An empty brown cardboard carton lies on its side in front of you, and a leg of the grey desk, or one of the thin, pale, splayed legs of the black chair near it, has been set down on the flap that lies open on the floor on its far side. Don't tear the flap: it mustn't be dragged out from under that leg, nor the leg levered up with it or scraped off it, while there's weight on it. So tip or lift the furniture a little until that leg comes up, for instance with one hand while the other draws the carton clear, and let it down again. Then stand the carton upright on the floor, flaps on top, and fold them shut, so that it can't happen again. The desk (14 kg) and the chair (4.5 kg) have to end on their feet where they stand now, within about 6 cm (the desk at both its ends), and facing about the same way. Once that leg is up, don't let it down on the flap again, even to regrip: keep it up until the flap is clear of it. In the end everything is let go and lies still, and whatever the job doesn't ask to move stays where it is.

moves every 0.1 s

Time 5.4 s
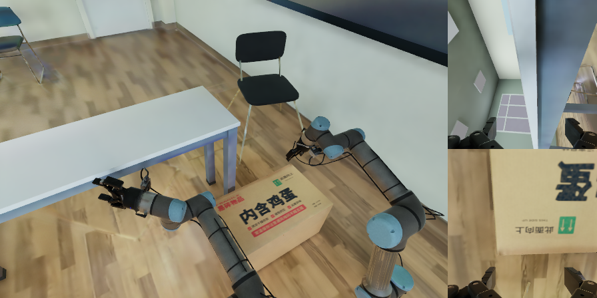C543 R592749497481596523414495449087 L383674389403486521486599503087

R371550497498500496500
R394542495499500497500
R385549486499500497500
R387552478500500497500
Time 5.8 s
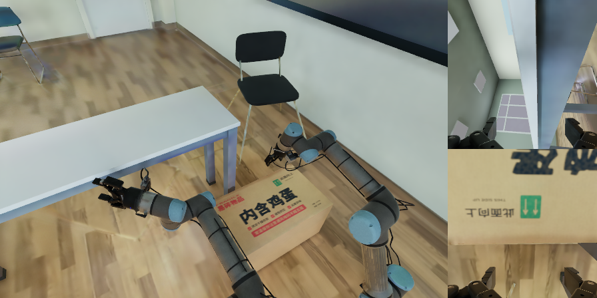C543 R564760496484596522414497449087 L383674389403486521486599503087

R390554472500500497500
R401551471500500497500
R424541474
R450528482
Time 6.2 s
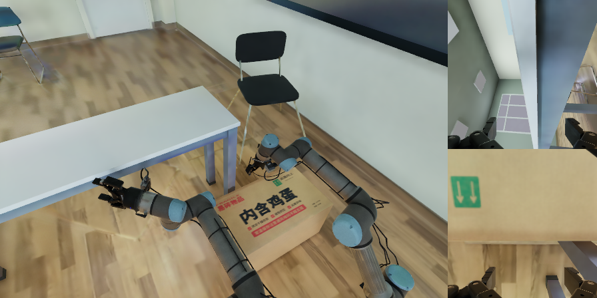C543 R542770491486597522414499449087 L383674389403486521486599503087

R471517489
R485509494
R493505497
R496502498
